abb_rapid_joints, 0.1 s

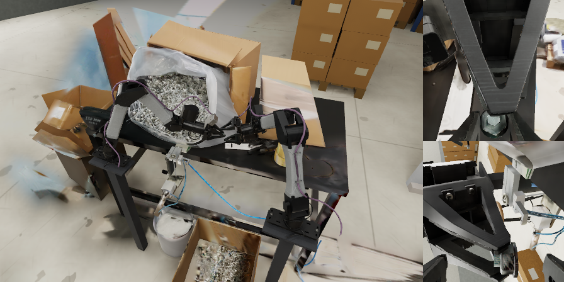R joints 37 121 78 -7 -66 44, 277 -42 145, -35 88 -31, 9 -30 -95, 65. L joints -56 117 59 41 14 4, 275 -24 140, 33 -90 -28, -94 -34 1, 20. Camera -636 -385 977, 68 31 -67, 41 -91 0
T_ROB_R: MoveAbsJ [37.3,121.1,78.4,-7.3,-66.4,44.3], vmax, fine, tool0;
T_ROB_R: g_MoveTo 65.5;
T_ROB_L: MoveAbsJ [-55.8,116.6,58.9,40.7,13.8,3.7], vmax, fine, tool0;
T_ROB_L: g_MoveTo 19.7;

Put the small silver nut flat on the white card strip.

T_ROB_R: MoveAbsJ [37.4,121.1,77.5,-5.4,-64.6,45.6], vmax, fine, tool0;
T_ROB_R: g_MoveTo 65.7;
T_ROB_L: g_MoveTo 9.4;
